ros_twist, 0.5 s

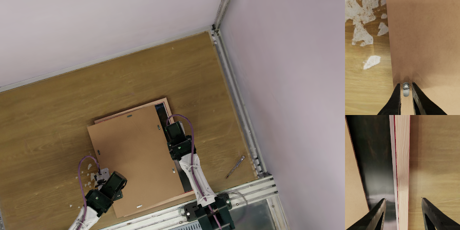R 291 -272 49, 6 0 -100, 1 -100 0, 34. L 194 62 55, -1 7 -100, 5 -100 -7, 6. Camera 331 -248 1233, 8 -2 -100, -29 -96 0

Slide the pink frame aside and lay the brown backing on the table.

right_twist: {linear: {x: -0.014, y: -0.002, z: -0.047}, angular: {x: -0.03, y: 0.17, z: -0.01}}
right_gripper: {position: 0.034}
left_twist: {linear: {x: 0.003, y: 0.002, z: -0.004}, angular: {x: 0.01, y: 0.01, z: 0.00}}
left_gripper: {position: 0.000}
